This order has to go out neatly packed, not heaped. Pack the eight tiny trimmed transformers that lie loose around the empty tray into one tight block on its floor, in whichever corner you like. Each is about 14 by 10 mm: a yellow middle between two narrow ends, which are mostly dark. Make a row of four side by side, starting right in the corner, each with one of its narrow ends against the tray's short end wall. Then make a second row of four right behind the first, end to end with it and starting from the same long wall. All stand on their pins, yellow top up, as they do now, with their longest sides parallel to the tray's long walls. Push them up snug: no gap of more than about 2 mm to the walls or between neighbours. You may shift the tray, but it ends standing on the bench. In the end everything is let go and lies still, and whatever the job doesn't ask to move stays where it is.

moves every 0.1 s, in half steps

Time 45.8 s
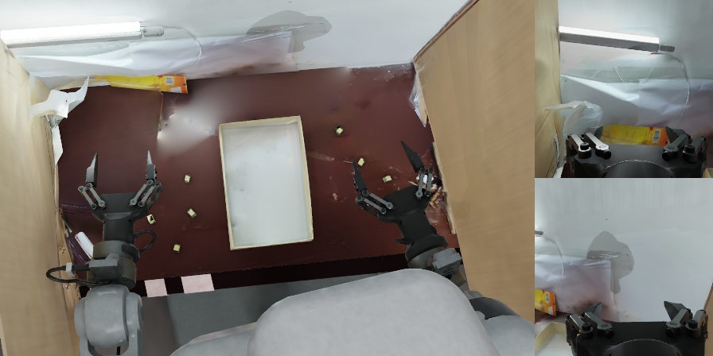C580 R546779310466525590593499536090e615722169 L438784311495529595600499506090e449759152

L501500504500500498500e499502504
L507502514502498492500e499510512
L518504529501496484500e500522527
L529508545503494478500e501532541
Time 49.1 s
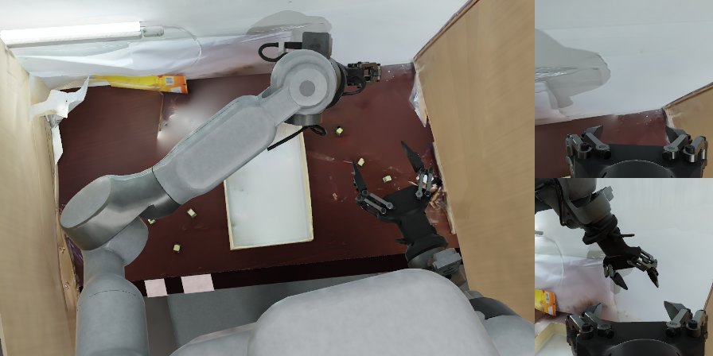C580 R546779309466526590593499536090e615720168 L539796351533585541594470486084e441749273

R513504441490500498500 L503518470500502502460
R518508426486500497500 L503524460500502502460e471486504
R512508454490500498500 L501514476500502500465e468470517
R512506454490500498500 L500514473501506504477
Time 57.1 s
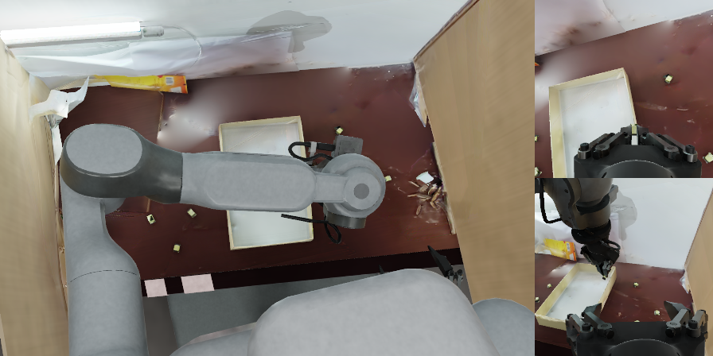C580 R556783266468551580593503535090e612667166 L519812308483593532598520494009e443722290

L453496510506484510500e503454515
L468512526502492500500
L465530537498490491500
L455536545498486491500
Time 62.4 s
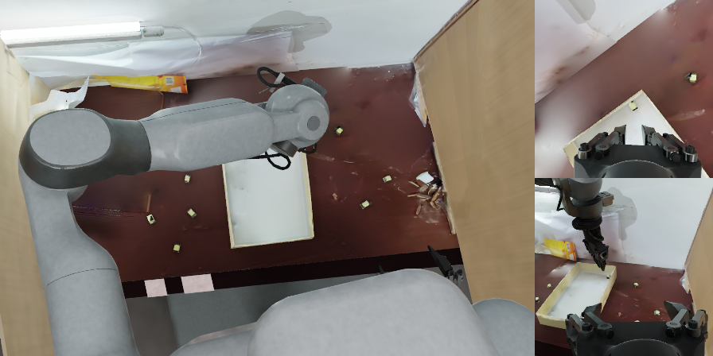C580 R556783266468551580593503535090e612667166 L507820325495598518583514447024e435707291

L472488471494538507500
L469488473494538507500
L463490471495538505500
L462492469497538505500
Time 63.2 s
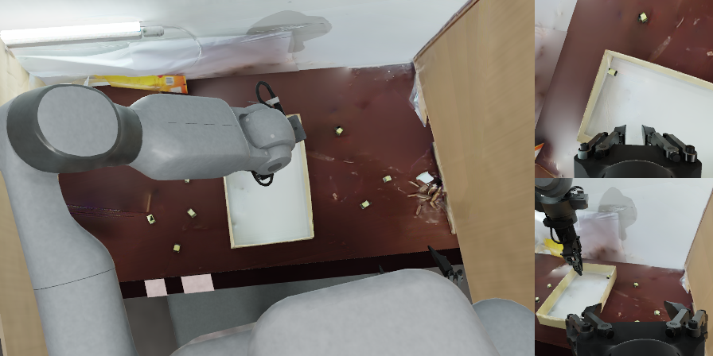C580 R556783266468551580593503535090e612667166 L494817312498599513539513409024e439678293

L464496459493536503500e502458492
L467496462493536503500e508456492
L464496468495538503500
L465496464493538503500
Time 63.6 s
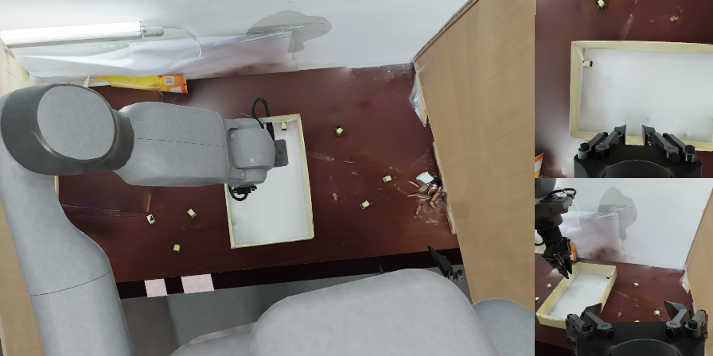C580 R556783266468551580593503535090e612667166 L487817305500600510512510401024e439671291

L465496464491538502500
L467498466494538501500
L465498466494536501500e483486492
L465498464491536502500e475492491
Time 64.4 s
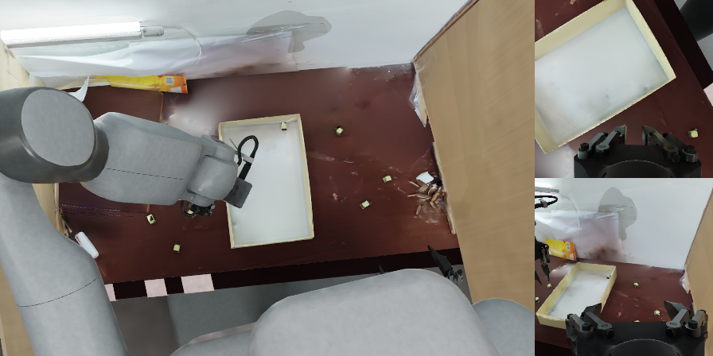C580 R556783266468551580593503535090e612667166 L474817293501600499455500411024e435664288

L470502469490536498500
L468502466490536498500
L465500474492536498500e470502489
L465500472490536500500e455510488
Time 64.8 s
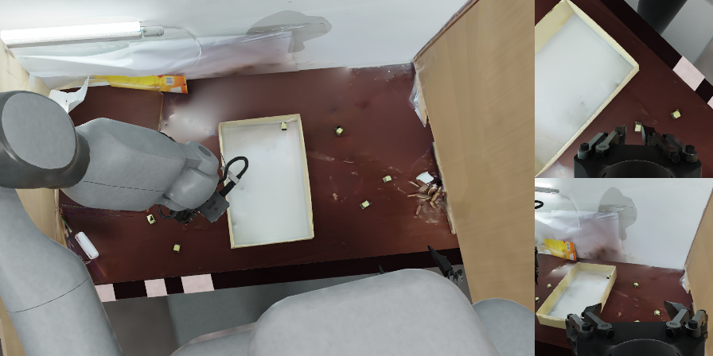C580 R556783266468551580593503535090e612667166 L468817289501600494434496425024e431663286

L473504472490534498500
L473504472491536496500
L469504473491536496500e466508488
L470504477491536496500e452514483
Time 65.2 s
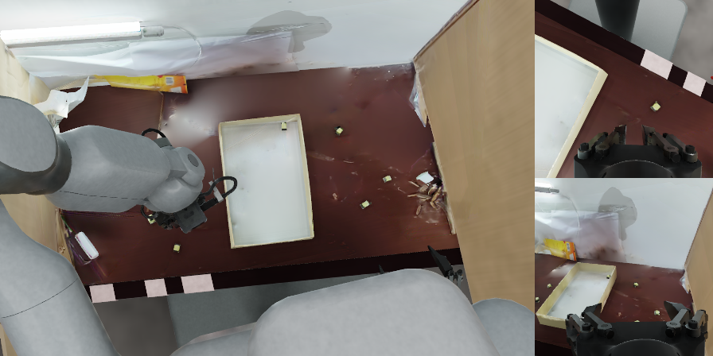C580 R556783266468551580593503535090e612667166 L461818283500599486414493449024e425664284

L477506474491534494500
L478506479491536494500
L476506480492536492500e468512489
L477508485493536492500e460518485
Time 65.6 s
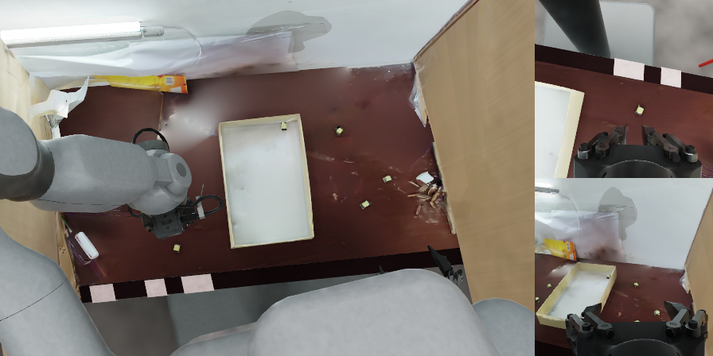C580 R556783266468551580593503535090e612667166 L457820278501598480403495476024e420666283

L485512484492534492500
L491514486492534492500
L492518492494534490500e482524498
L495520493494534490500e477530495
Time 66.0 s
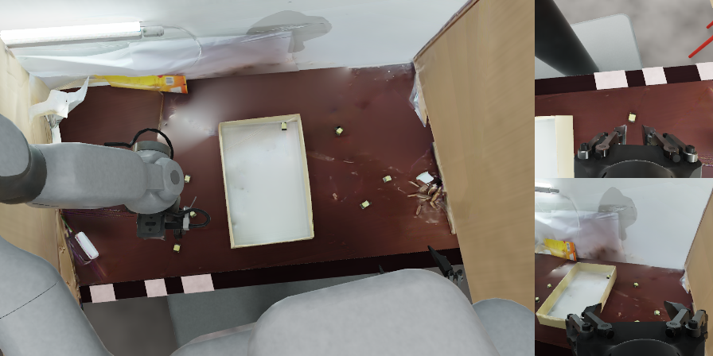C580 R556783266468551580593503535090e612667166 L455823275501597474400501503024e417670282

L501512496497518493500
L502510498499510496500
L500512498499510496500
L501514496497510497500e484524497
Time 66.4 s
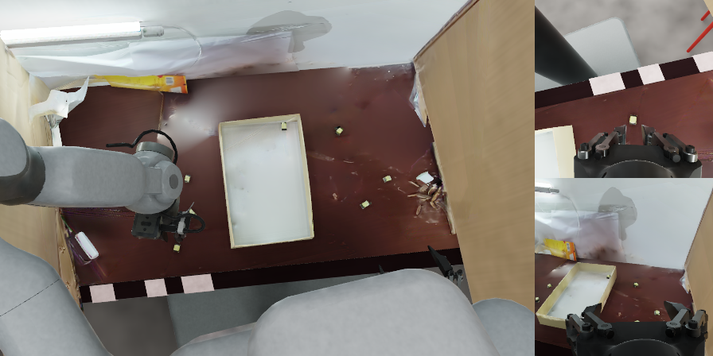C580 R556783266468551580593503535090e612667166 L455825275501596473401505513024e416674282

L499514496497510497500e482526496
L500516498499510496500
L500510498499508496500
L500504498
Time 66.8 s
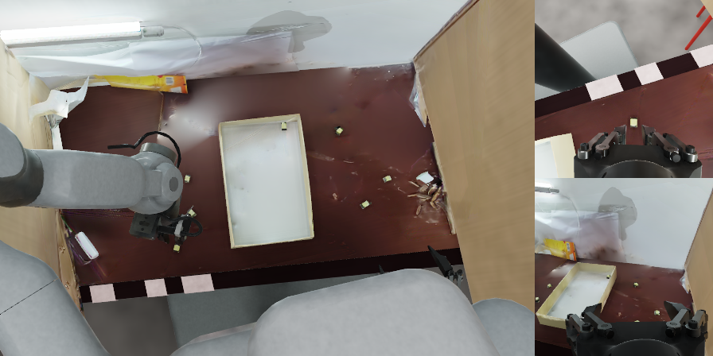C580 R556783266468551580593503535090e612667166 L455828274502596471402508519024e414677282

hold
hold
hold
L498514498500502502500
L499524494500504502500
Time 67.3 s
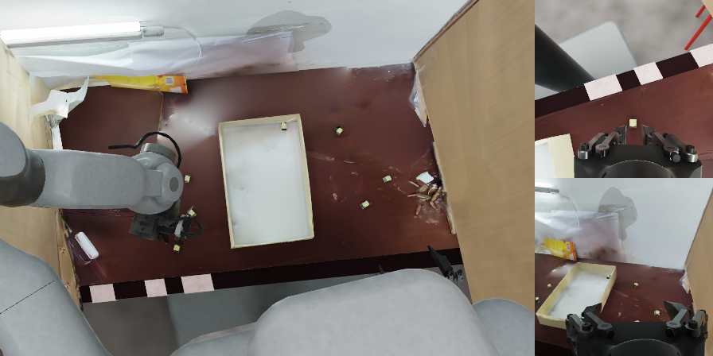C580 R556783266468551580593503535090e612667166 L455829274501596471402507520024e414678282

L502526492500506500500
L501518496
L501514496
L500514498e489522495
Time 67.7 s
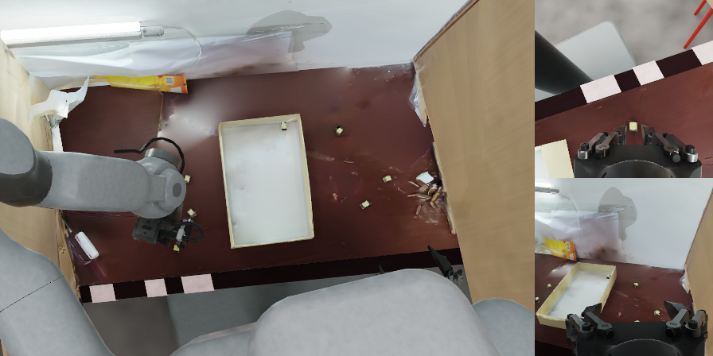C580 R556783266468551580593503535090e612667166 L455833273501596471403507522024e415682283

L501516496e487524495
L501514496
L500514498
L500508500502502500484
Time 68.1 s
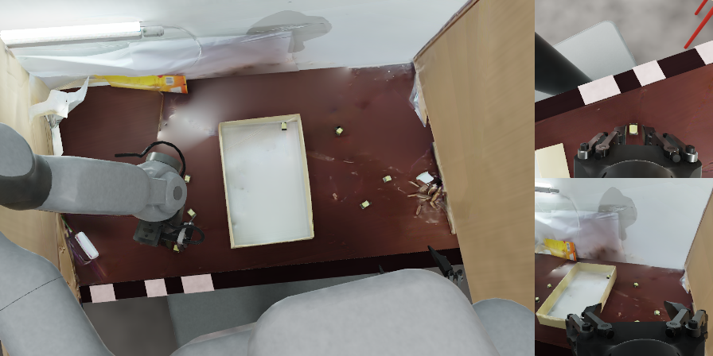C580 R556783266468551580593503535090e612667166 L455836272501596471403507522021e413685283

L500504500500502500484
L500500498500500500490
hold
hold
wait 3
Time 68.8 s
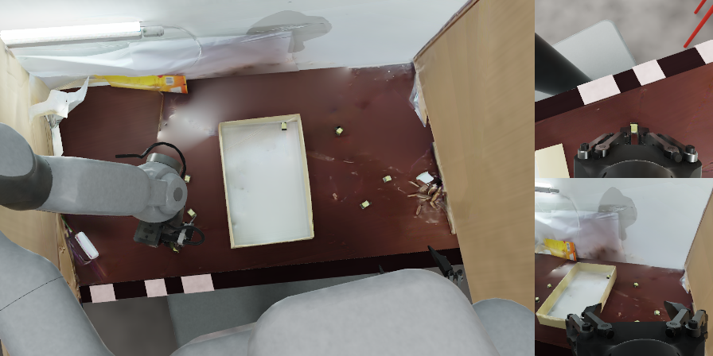C580 R556783266468551580593503535090e612667166 L455836272501596471403507523010e413685283

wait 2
L500470510501490504500
L500440518503482507500
L504428528507474508500
L505430524507468508500
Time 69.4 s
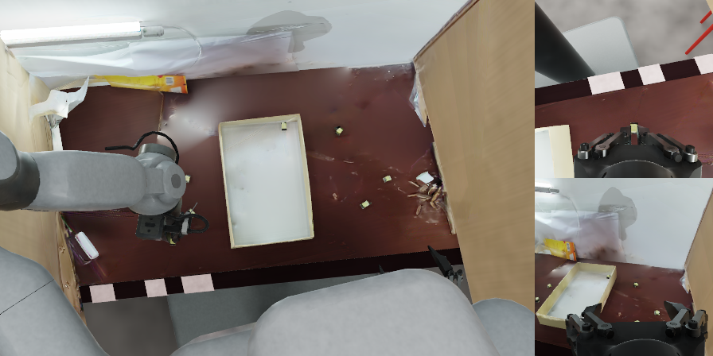C580 R556783266468551580593503535090e612667166 L455825275500596473400502506010e412677281

L509448523507466508500
L513464523507464508500
L517476518507464506500
L516482520507466506500
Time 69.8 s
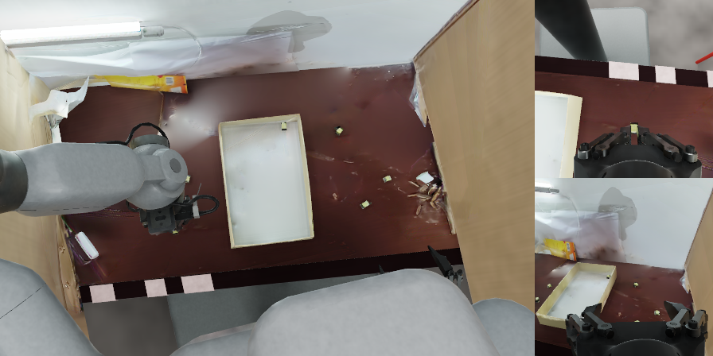C580 R556783266468551580593503535090e612667166 L457818279501598478402496478010e410671278

L519486516505466503500
L520488519505464503500
L518490518505464503500
L520492519505464503500
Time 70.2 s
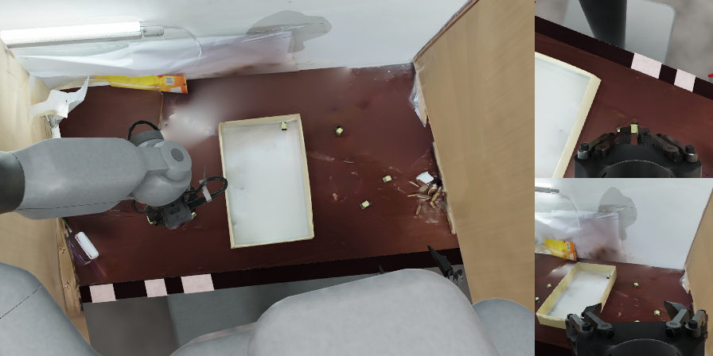C580 R556783266468551580593503535090e612667166 L460815283503599483412495452010e409671277

L521496515503464503500
L523496515504466501500
L520498519506464501500
L520498519506462501500
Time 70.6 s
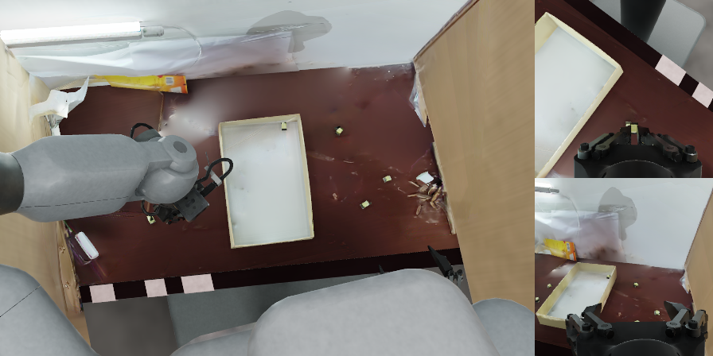C580 R556783266468551580593503535090e612667166 L464815286505599487426495433010e407673277

L523500517504464499500
L524500520502464498500e498514502
L522500521502462498500e499514504
L522500523504464501500
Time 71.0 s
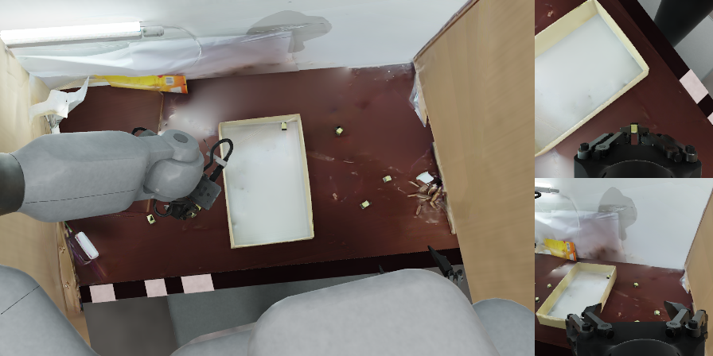C580 R556783266468551580593503535090e612667166 L468814289508599491448496415010e406676276

L522502519504464499500
L524502520504464499500
L524502520502462498500e505512505
L526502522503464497500e510506510
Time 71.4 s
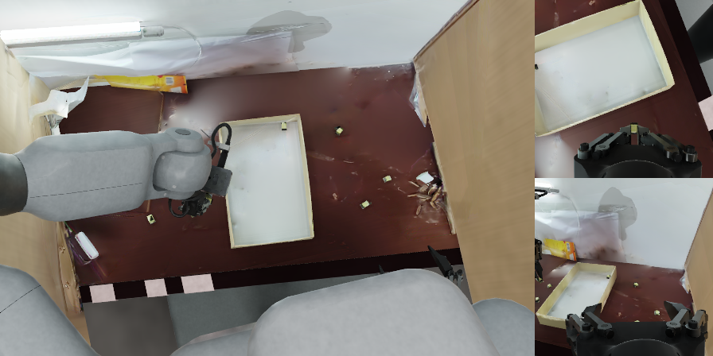C580 R556783266468551580593503535090e612667166 L473814293511599496477498403010e405681277

L521502525504464499500
L523502524504464499500
L526502522502464498500e523498517
L525502524502462498500e543472528
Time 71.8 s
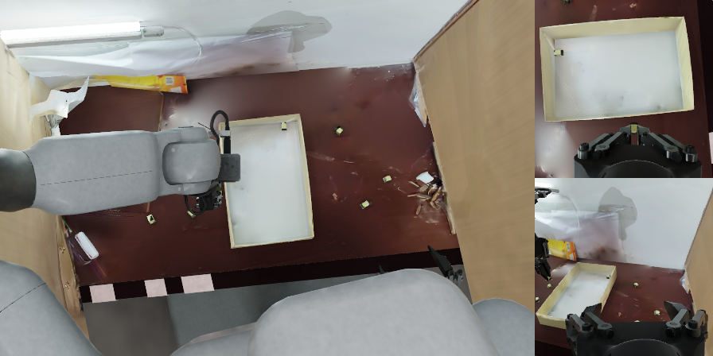C580 R556783266468551580593503535090e612667166 L478815297512599500506500400010e407683279

L520502531504464501500
L520504529504464501500
L526504530504464499500e533492519
L527502528504466499500e531496519
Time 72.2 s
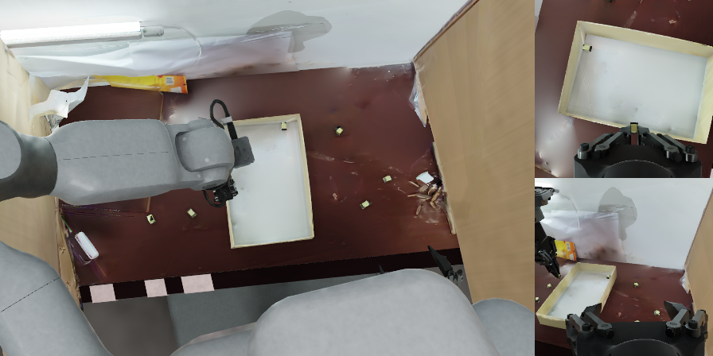C580 R556783266468551580593503535090e612667166 L483815301512599505530501405010e414680283

L524502532504464501500
L530502533504464499500
L534504532504464499500e538504521
L534506532504464501500e554490526
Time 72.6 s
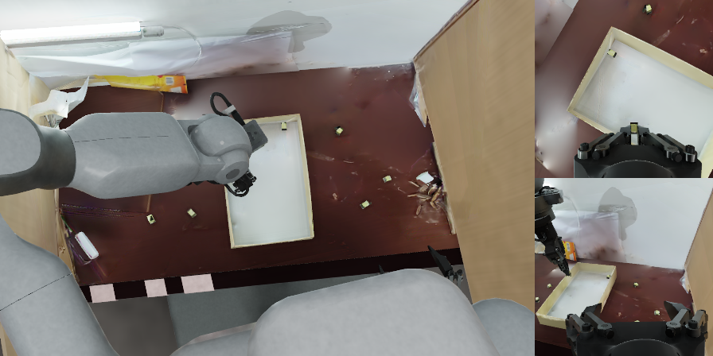C580 R556783266468551580593503535090e612667166 L489816307509599510558503419010e419683286

L532504542505466503500
L534506542505464503500
L540506542505464503500e550518523
L542508542507464504500e553522522
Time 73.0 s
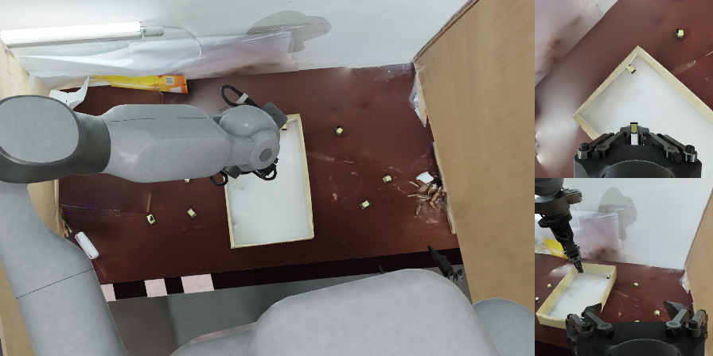C580 R556783266468551580593503535090e612667166 L495817313504599514576506435010e428684290

L539508545509464504500
L538512541507464504500
L534514540508464502500
L531516537508462500500e506576501
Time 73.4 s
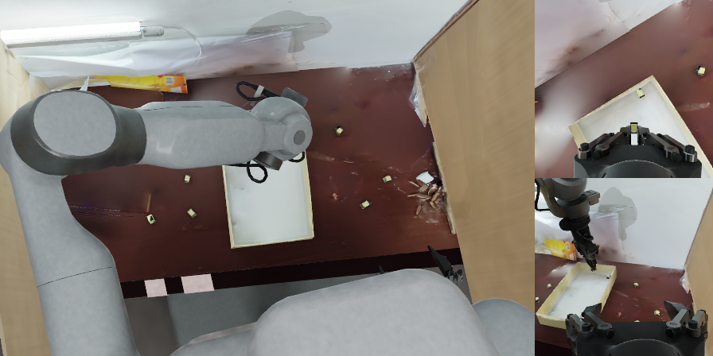C580 R556783266468551580593503535090e612667166 L503819323495598521591513461010e437692293

L524520532509462498500e491590494
L524526522508462493500
L513528517508464493500
L505530513508468493500e485578482
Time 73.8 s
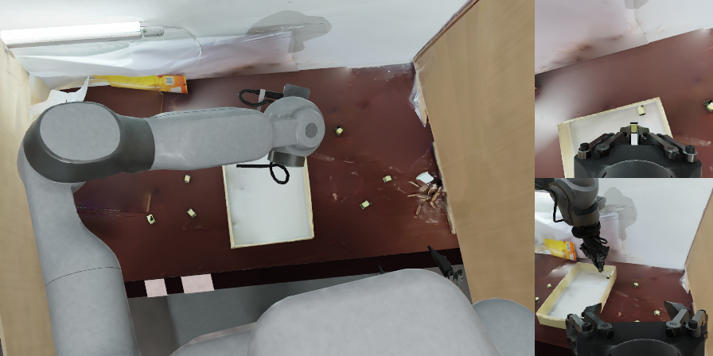C580 R556783266468551580593503535090e612667166 L506823327493597525598511485010e436704293

L500524508505478497500e478578479
L502522500501484496500
L505516507503490497500
L496516507502492498500
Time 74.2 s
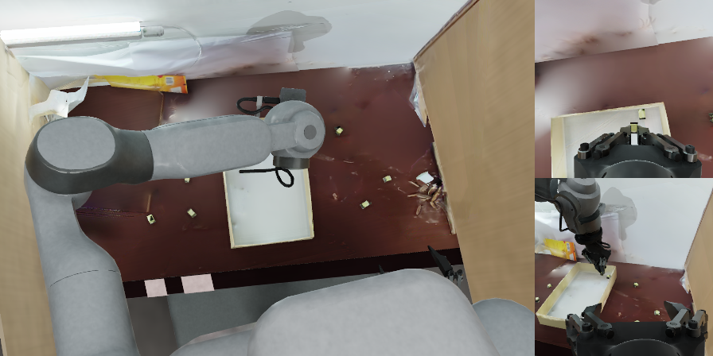C580 R556783266468551580593503535090e612667166 L506828328492596526600509498010e434716289

L497516505502492498500e489542483
L499516506503490497500e488548481
L500518500501490496500
L499512506502492498500
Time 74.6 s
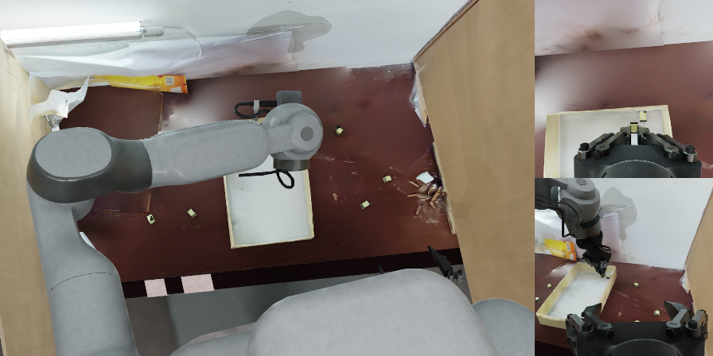C580 R556783266468551580593503535090e612667166 L506831329492596527600507504010e433722287

L499506506
Le499512494
Le497512495
hold
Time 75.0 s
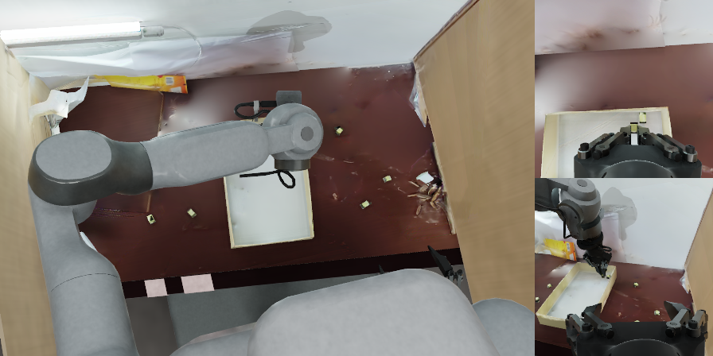C580 R556783266468551580593503535090e612667166 L506831329492596528600507505010e433724286

hold
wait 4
L498508510500498500500
L497512516500496500500
L500512516500496500500
